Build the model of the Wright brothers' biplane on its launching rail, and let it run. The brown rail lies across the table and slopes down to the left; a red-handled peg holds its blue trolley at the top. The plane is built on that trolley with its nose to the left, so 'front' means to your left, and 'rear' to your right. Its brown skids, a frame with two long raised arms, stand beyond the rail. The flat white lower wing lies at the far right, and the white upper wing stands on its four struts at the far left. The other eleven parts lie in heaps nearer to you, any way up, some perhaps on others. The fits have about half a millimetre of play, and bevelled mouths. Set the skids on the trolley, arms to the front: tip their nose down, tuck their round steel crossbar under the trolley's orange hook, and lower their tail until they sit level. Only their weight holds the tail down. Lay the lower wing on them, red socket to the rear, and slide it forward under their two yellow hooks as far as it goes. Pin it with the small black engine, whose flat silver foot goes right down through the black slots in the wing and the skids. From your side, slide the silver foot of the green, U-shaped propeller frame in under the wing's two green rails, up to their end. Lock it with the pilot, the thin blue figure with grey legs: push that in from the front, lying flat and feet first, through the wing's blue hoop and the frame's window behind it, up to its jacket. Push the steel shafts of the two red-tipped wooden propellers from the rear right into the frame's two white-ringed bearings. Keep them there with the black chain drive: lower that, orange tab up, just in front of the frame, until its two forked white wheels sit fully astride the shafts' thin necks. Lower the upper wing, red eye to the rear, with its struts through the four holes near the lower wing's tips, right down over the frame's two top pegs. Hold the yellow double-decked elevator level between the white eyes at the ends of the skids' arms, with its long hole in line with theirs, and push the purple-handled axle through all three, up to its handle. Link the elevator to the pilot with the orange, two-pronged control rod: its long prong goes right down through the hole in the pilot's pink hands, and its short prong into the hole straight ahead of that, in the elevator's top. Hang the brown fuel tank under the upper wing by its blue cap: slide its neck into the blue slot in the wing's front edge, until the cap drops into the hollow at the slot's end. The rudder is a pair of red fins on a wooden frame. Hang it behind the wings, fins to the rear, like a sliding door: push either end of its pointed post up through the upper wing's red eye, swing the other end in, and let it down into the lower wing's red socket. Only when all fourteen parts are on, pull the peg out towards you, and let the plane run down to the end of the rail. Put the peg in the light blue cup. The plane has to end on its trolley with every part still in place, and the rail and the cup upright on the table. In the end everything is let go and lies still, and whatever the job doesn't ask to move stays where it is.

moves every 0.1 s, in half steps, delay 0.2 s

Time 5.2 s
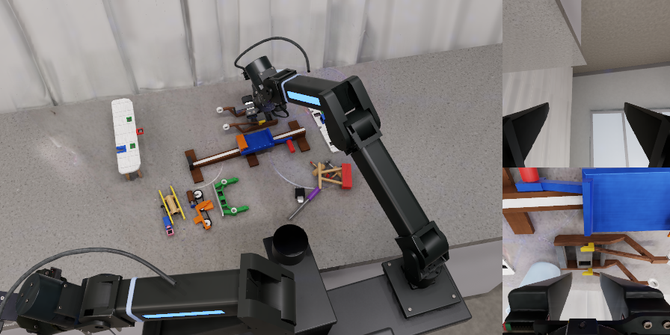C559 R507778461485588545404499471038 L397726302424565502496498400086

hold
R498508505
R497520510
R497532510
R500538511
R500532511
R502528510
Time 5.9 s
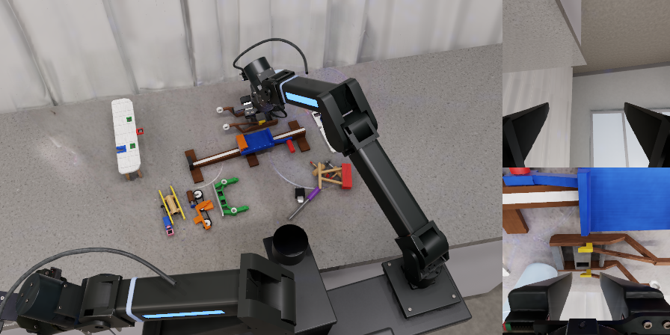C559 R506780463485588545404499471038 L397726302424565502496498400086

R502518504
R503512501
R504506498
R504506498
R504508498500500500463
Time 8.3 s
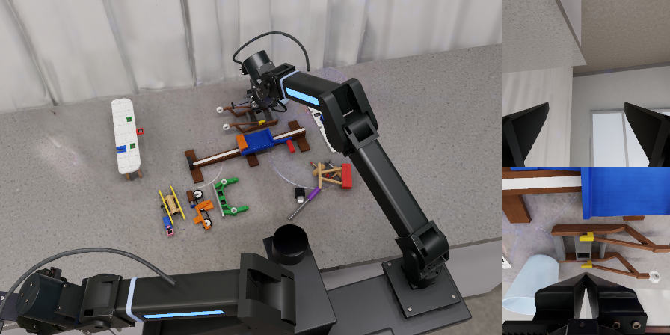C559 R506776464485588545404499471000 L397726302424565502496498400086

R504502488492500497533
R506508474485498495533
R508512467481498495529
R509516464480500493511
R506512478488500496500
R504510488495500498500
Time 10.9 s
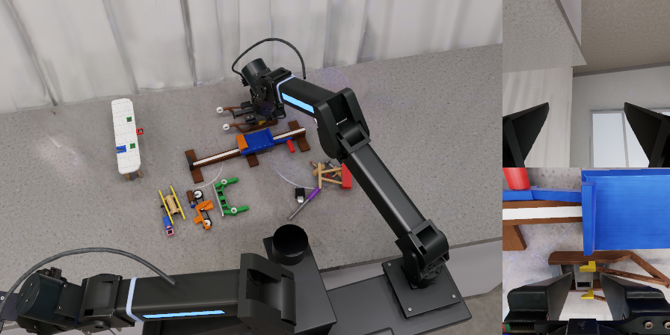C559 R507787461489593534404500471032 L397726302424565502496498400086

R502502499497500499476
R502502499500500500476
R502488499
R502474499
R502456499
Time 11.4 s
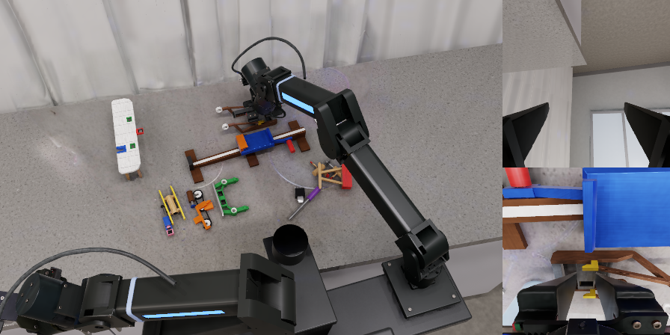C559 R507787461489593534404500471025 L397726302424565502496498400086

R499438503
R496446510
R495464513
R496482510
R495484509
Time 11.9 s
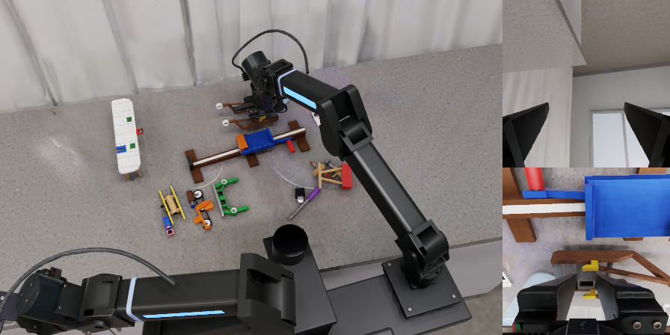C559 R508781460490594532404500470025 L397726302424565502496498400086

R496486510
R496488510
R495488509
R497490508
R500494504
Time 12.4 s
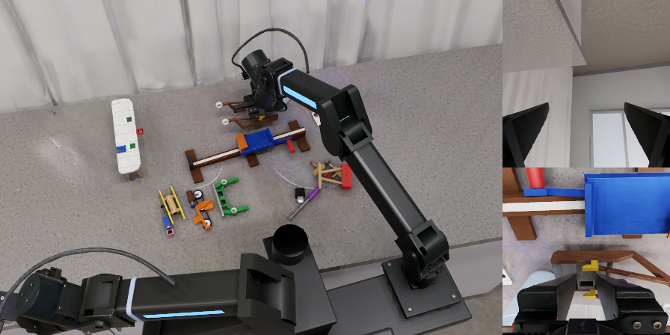C559 R508780460490594532404500470025 L397726302424565502496498400086

R499496503
R501496502
hold
hold
hold
hold
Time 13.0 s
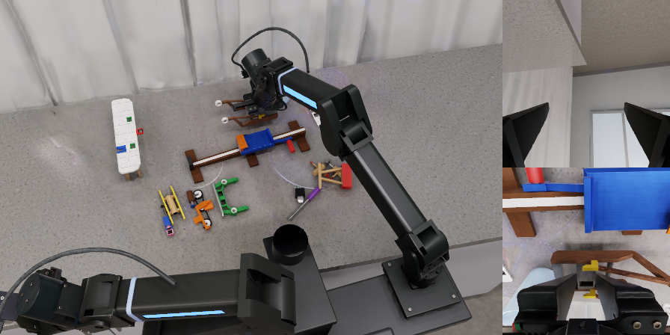C559 R507779461489594533404499471025 L397726302424565502496498400086

hold
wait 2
R495478489500500496490
R492456475501500493490
R490430448504500488490
R486418428504498483490
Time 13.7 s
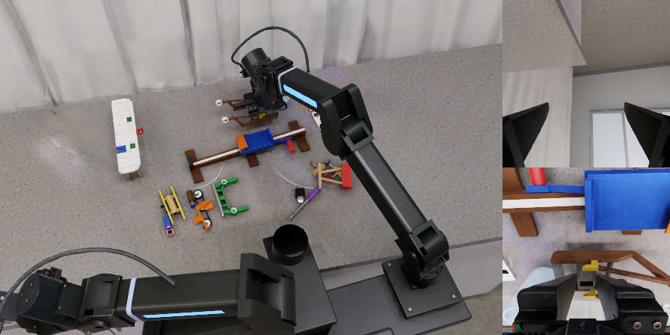C559 R508777460491594534404501471025 L397726302424565502496498400086

R492434406508498477490
R503456391509498475490
R512512417508500477490
R511554452507502484490
R512568487505504491490
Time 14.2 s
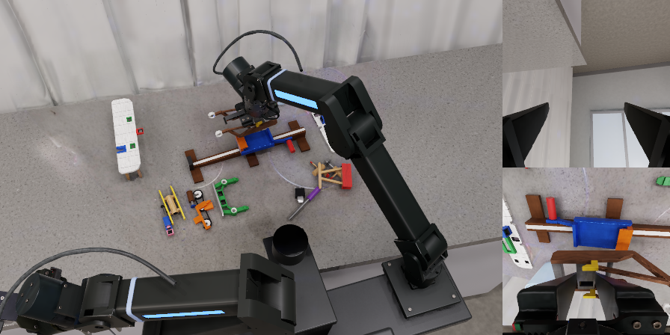C559 R505762440504592538407517468025 L397726302424565502496498400086

R508562499
R503536503
R505516502
R505504502
R506506500
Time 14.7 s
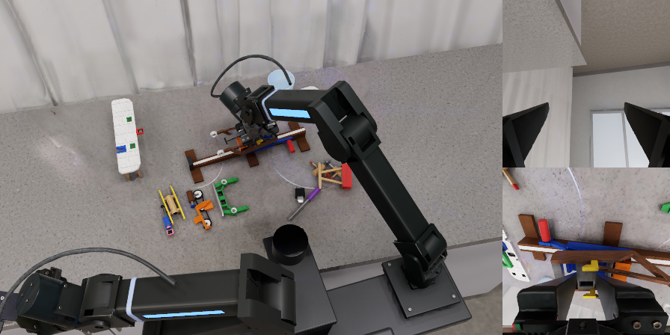C559 R506772436508591540407521470025 L397726302424565502496498400086

R506506500
R506506500
R506506500
R504504498
hold
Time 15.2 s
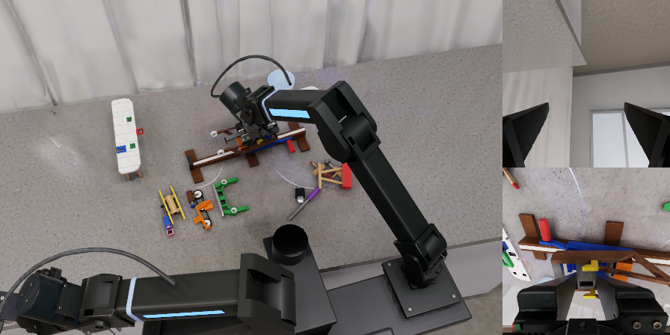C559 R506773436508591541407522470025 L397726302424565502496498400086

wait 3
R499506498
R498512496
R493510494
R486504493
R484502492498496501490
R484502492
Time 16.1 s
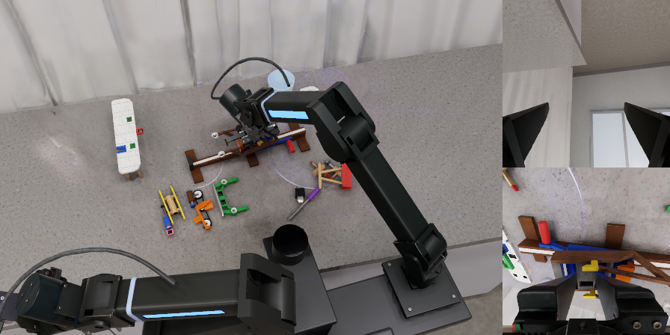C559 R507774436510591541407523471025 L397726302424565502496498400086

R481502491
R481502491
R481500491
R478500489
R478500489
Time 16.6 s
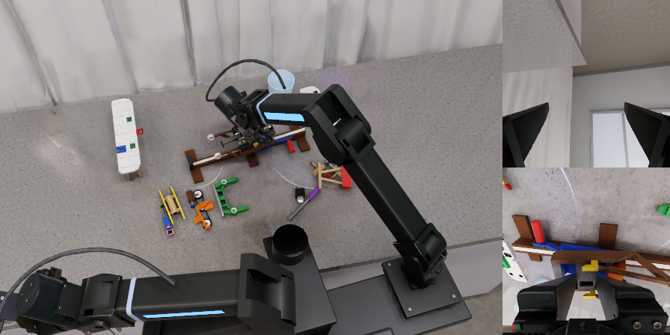C559 R504775435510591541408524470025 L397726302424565502496498400086

R474498489499496507490
R471498488497496510490
R469498489497494510490
R473498487497494508490
R478498489497496508490
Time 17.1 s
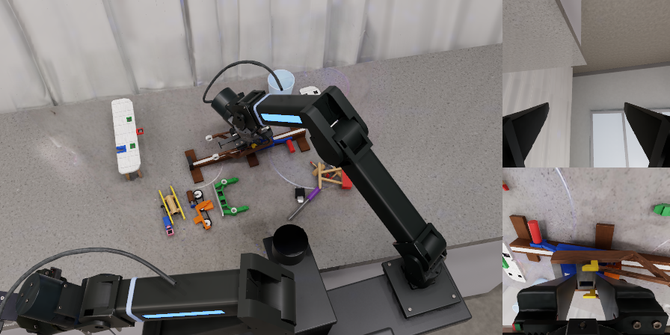C559 R503775435510590541408524470025 L397726302424565502496498400086

R480500489495496513490
R481502491493496520490
R483504490490496523490
R483504490488494524490
R485506491488494529490
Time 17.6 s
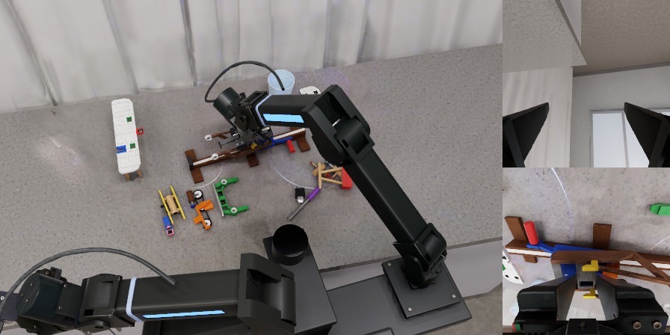C559 R503775435506591541406519470025 L397726302424565502496498400086

R487508488486494534490
R488508487488494522490
R494508485491496510490
R500508485494496500490
R498504490494498502490
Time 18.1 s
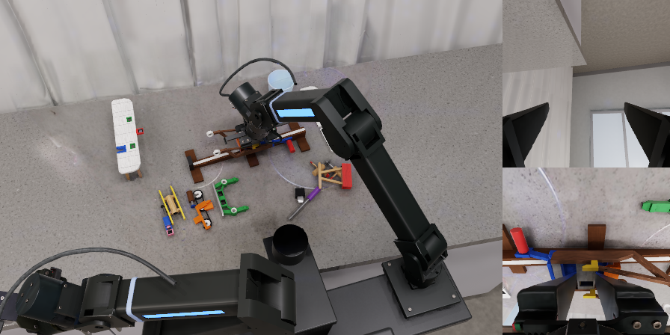C559 R503777435491593535405502469025 L397726302424565502496498400086

R497498493496498502490
R495498493
R497500493
R497500493
R495500493
R495500493
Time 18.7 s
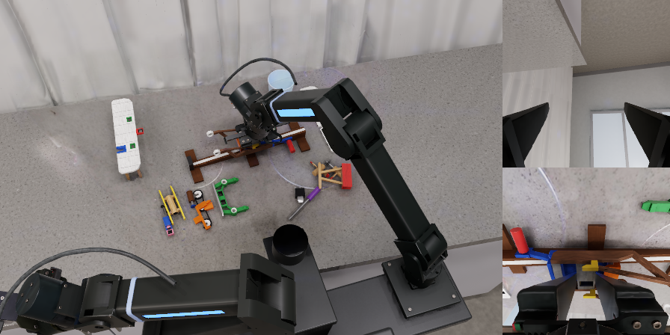C559 R503777435491593535405502469025 L397726302424565502496498400086

R497500493
R495500493
R497500493
R498500494
R496500495
R496500495
R496500495
R498500496
hold
R499500498499500503514
R499500498500500500506
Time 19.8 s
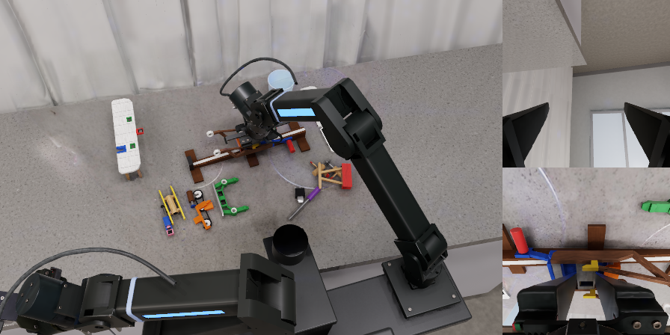C559 R503777435490593534405501469025 L397726302424565502496498400086

hold
R503502507
R500502506
R500502506
R500502506
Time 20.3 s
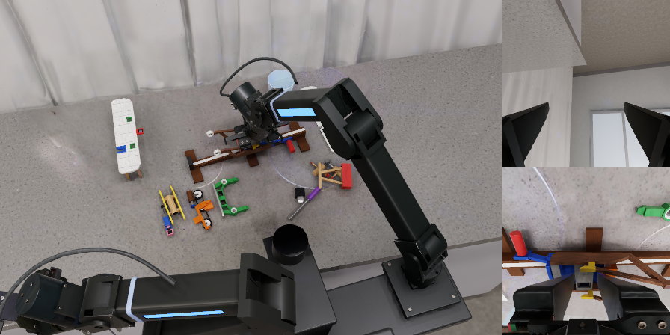C559 R502776433489594532405500468031 L397726302424565502496498400086

R499486498
R500470489
R508450482
R514436481
R556448505501500502500
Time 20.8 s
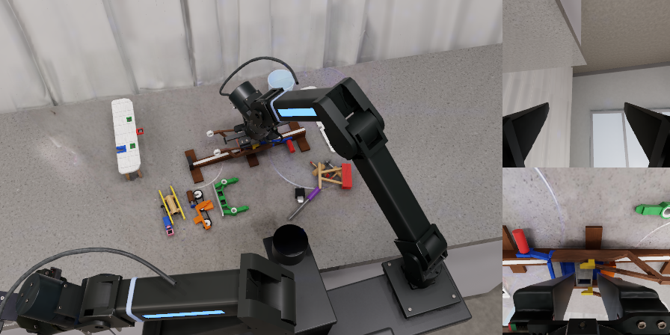C559 R502773433489593534405501468031 L397726302424565502496498400086

R597462531
R624484555505500502494
R624496559508498503494
R617508554510496504494
R618510551513494505500
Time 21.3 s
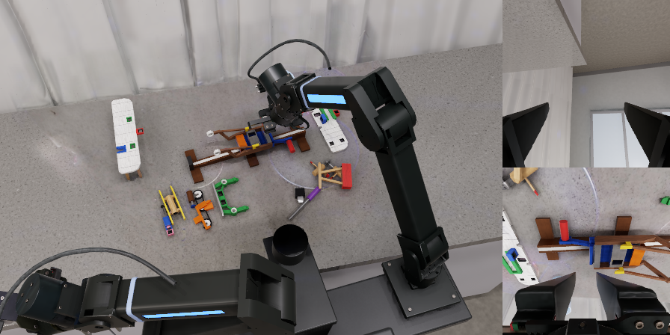C559 R523764439488592537404499470025 L397726302424565502496498400086

R617514547514494503500
R612518547514494503500
R583530544512494502500
R559544543511494500500
R523548530504494500500
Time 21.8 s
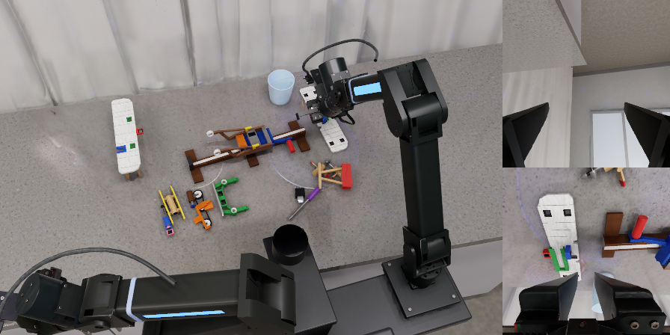C559 R549768450485588545405499470022 L397726302424565502496498400086

R496540528
R492520518
R498508505
hold
hold
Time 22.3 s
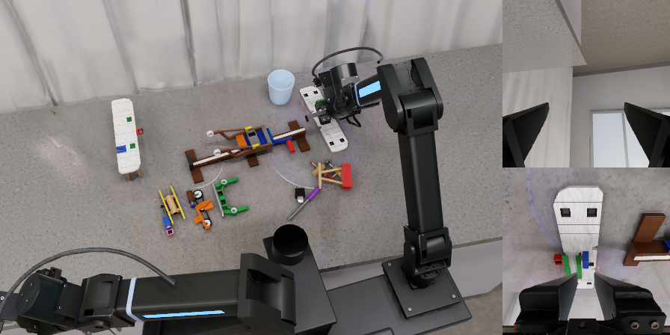C559 R553778456484587547405500468022 L397726302424565502496498400086

hold
hold
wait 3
R498510505
R495520509
R494526511
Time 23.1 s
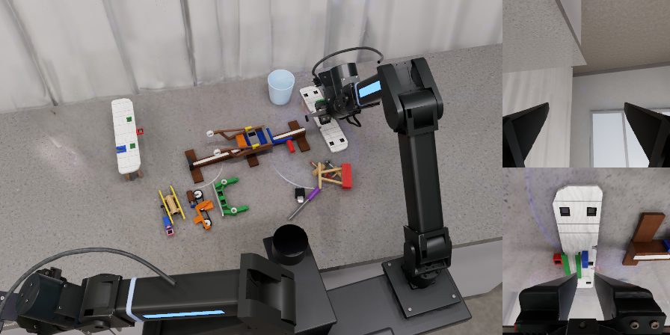C559 R553778456484587547405500467022 L397726302424565502496498400086

R493526514
R493522514
R494520511
R496512506
R497504503
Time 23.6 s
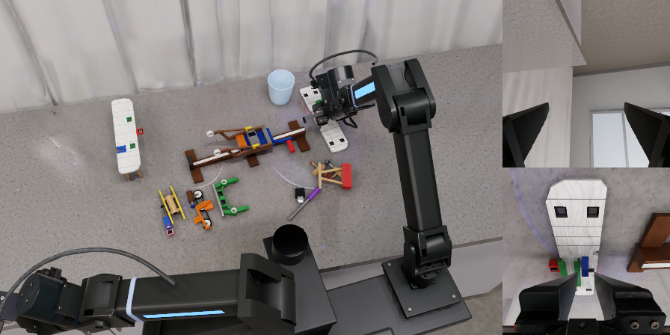C559 R552783459484587547406500467022 L397726302424565502496498400086

hold
hold
R499500498502500499478
R497500499502500499478
R499500498500500500491
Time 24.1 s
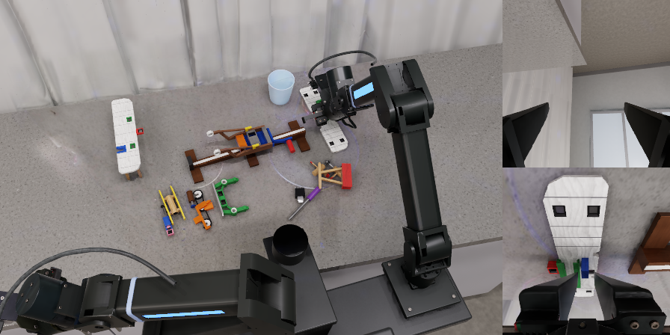C559 R552784460483587547406500467016 L397726302424565502496498400086

R499502498500500500491
R499502498500500500491
R499486498
R499472498
R500456500
R502442506
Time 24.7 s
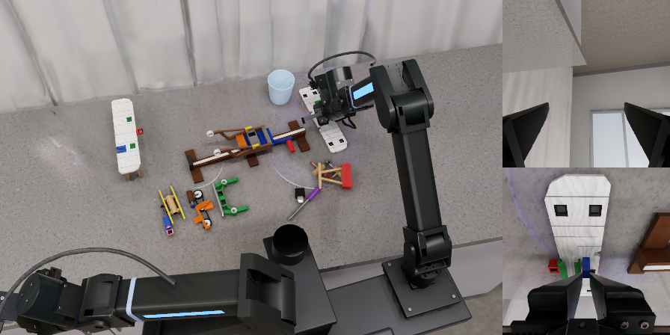C559 R551784459483587547406500467010 L397726302424565502496498400086

R503460503
R503482503
R503496503
R503494503
R502494504
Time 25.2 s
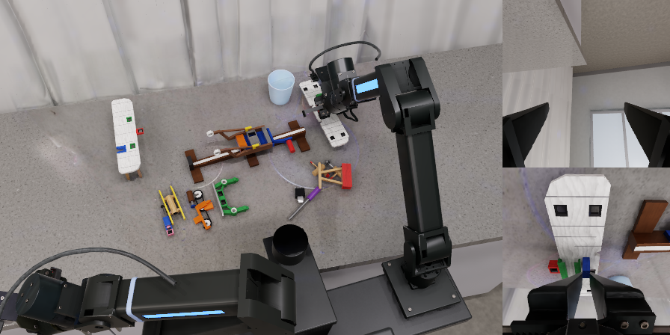C559 R551776459483587547406500467010 L397726302424565502496498400086

R504494505
R502494506
R502494504
R499496503
hold
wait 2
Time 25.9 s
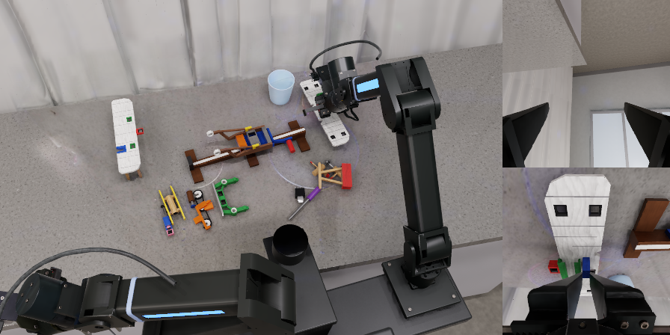C559 R552776459484587547406500467010 L397726302424565502496498400086

R512476497501516502491
R526452494500532504491
R533424469496550506491
R537412444490558506491
R522422407481546501491
R508436382476530495491
R479466364469500487491
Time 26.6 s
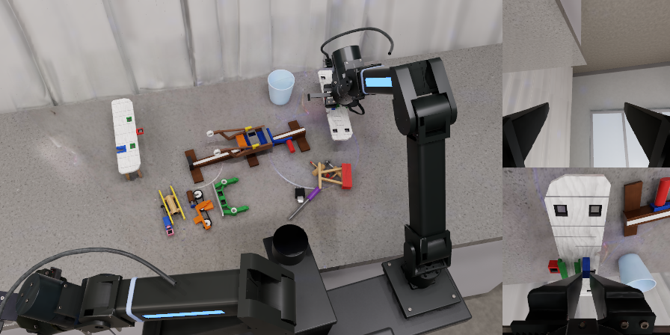C559 R556759453494587549400496495010 L397726302424565502496498400086

R458482361467476483491
R424500389472454484491
R399506416481442484491
R378514470497450493491
R370518510511464500491
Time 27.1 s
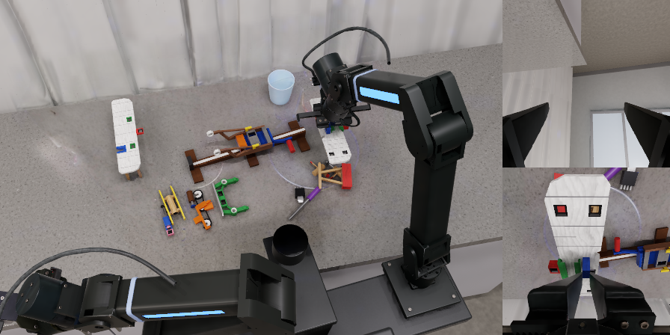C559 R545751426498595530402503483010 L397726302424565502496498400086

R378524546523486508491
R383526563531500513491
R413542562528512516491
R437556552523514514491
R472560531512512508491
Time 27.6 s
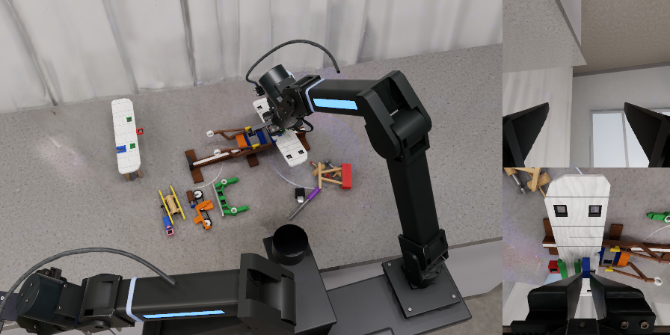C559 R515757430487591540407503463010 L397726302424565502496498400086

R491554515508506503491
R501530508
R504516505
R503506503
R505506502
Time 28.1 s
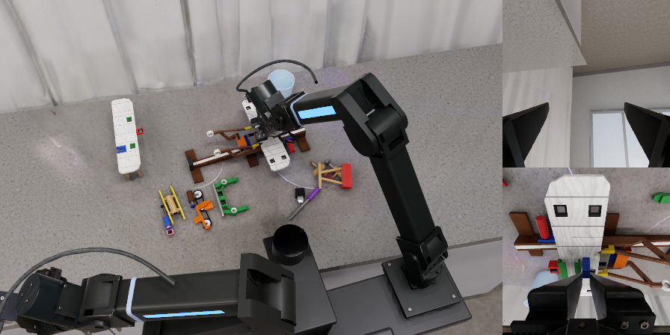C559 R509767435484587547405500467010 L397726302424565502496498400086

R506506500
R506506500
R504506500
R503504501
hold
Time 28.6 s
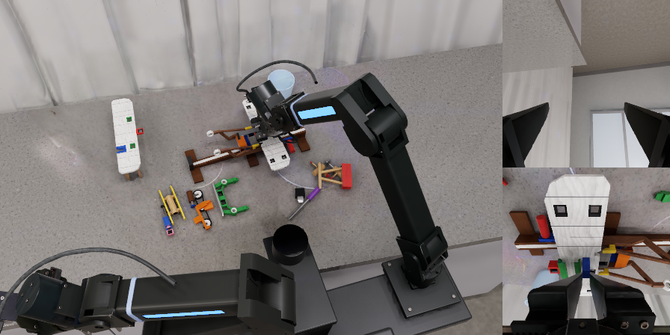C559 R509768436484586548405501468010 L397726302424565502496498400086

hold
hold
R500506500
R502512499498502501491
R502512499
R495506498
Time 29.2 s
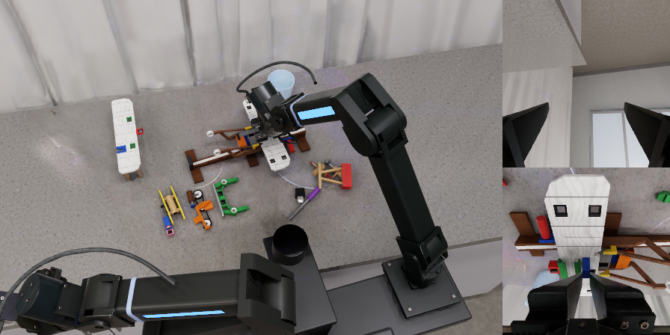C559 R509768436485586548405501468010 L397726302424565502496498400086

R488502496
R488500496
R487500495
R485500495
R487500495
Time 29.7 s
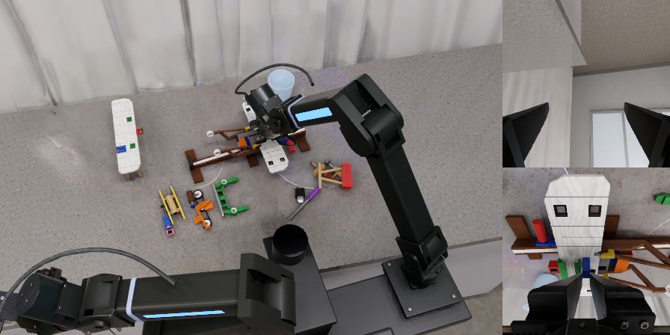C559 R508770435485586548405500469010 L397726302424565502496498400086

R494500496500498500514
R501500497499500498506
R495500498
R489500494
R485500491498498501500
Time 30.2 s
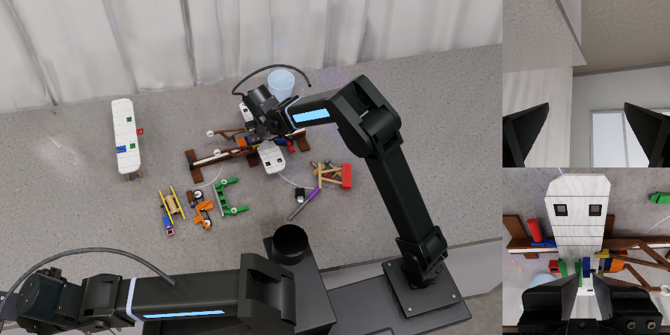C559 R507770435485586548405501469017 L397726302424565502496498400086

R487502490
R485502491
R483502490
R483504490
R485502489496496502500
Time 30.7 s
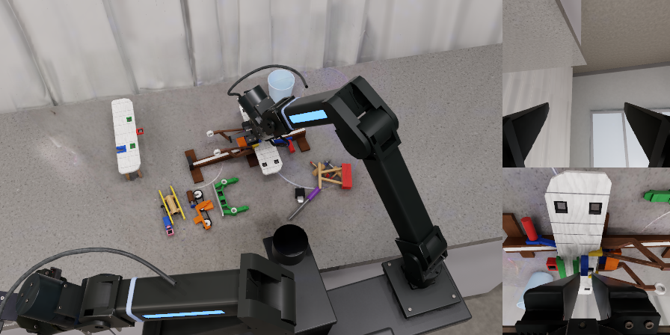C559 R504769434485586549405501469016 L397726302424565502496498400086

R489504489
R490502491
R495504493
R500504496496498502500
R506504498
R506504498497500499500
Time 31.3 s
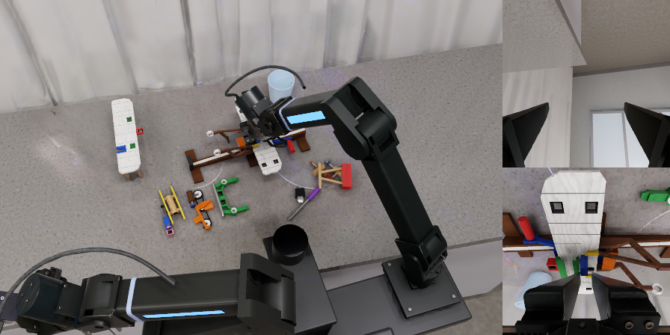C559 R503769434485586549405501469016 L397726302424565502496498400086

R503502497
hold
hold
hold
hold
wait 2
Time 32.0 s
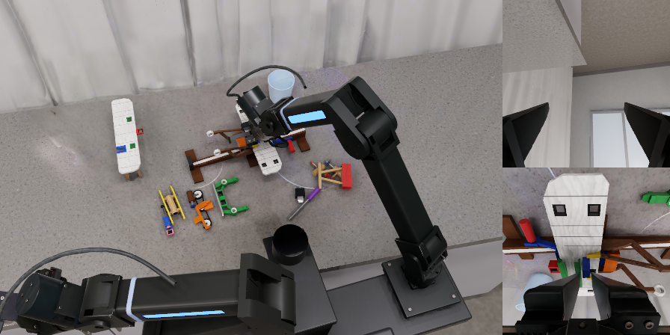C559 R504770434485587548405501470016 L397726302424565502496498400086

hold
hold
R501484493
R502470484
R510454472498500501500
R518448465496502500500
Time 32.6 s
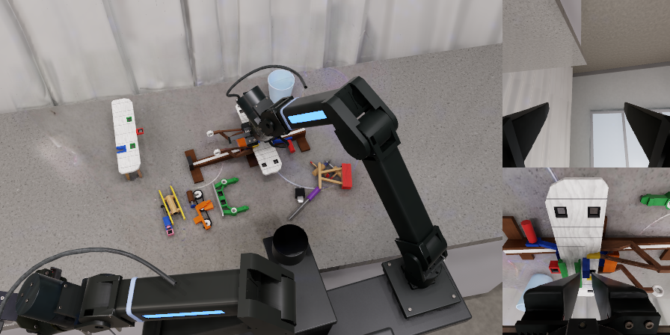C559 R504768433485587548405501469016 L397726302424565502496498400086

R546470455471508492510
R570496445450512488510
R593524432429520486516
R596536424420524485511
R585544418417528488507
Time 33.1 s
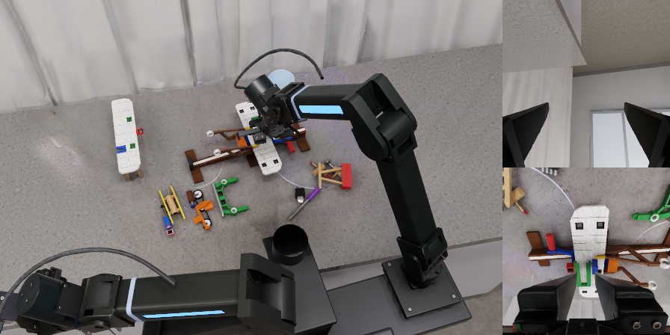C559 R513761424491595531403499474027 L397726302424565502496498400086

R576548412417530488500
R556552421433526491500
R540556429448522493500
R518554449469514498500
R506548467485508500500
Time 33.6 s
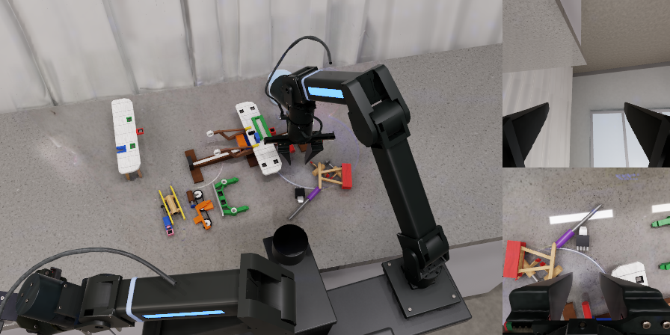C559 R531772409501597476400500495037 L397726302424565502496498400086

R499528483
R498512490
R500502494
R501500493
R501500493
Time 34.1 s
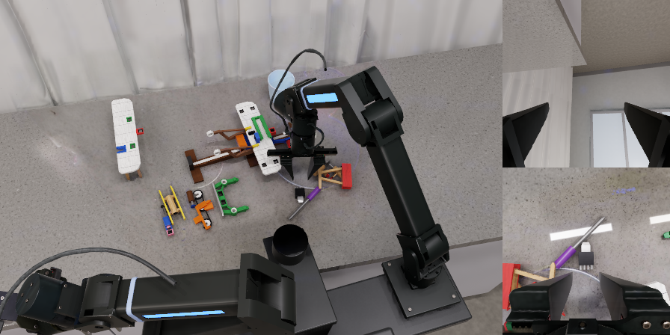C559 R532779404500594467400500499037 L397726302424565502496498400086

R503500492
R502500495
hold
hold
hold
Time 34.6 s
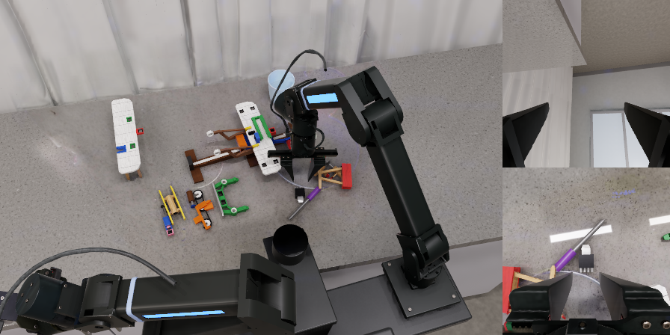C559 R532779403500594466400500500037 L397726302424565502496498400086

hold
R499512498
R498524494498500501500
R497532493
R498532490
R499528492
R498524494
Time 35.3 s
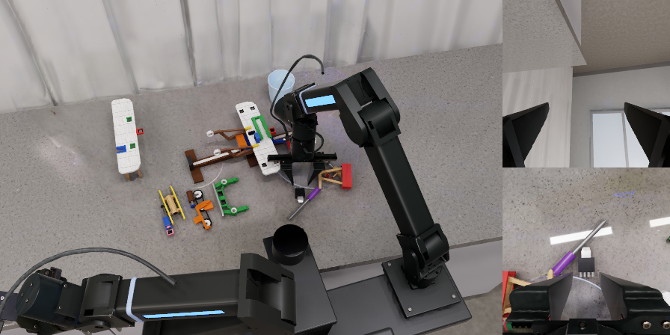C559 R532784401500593464400500500037 L397726302424565502496498400086

R497514499
R498506501
hold
hold
R498500501500500500464
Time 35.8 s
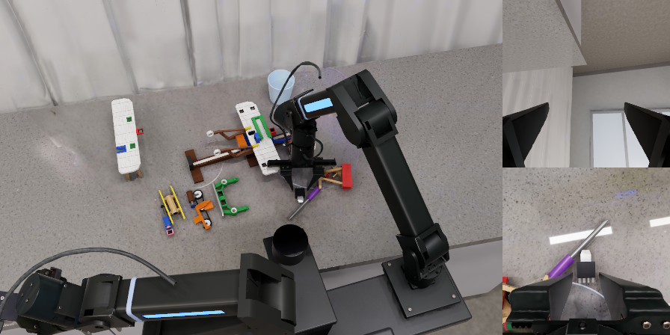C559 R532787400500594465400500500037 L397726302424565502496498400086

R498502501500500500464
R500502500500500500477
R500500500500500500477
R500500500500500500477
R500486500
R500472500
R500454500
R500444500
